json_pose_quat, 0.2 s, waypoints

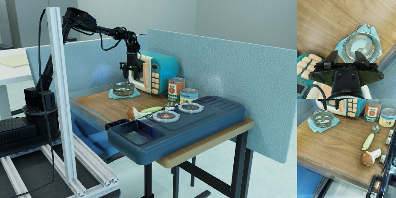R 404 134 85, -1 1 -100, -56 83 1, 34. Camera -218 -833 415, 55 76 -35, 81 -59 0
{"arm": {"position": [0.404, 0.134, 0.085], "rotation": [0.003, 0.296, -0.955, -0.006], "gripper": 0.034}}

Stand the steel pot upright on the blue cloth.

{"arm": {"position": [0.407, 0.133, 0.097], "rotation": [-0.008, 0.296, -0.955, -0.004], "gripper": 0.035}}
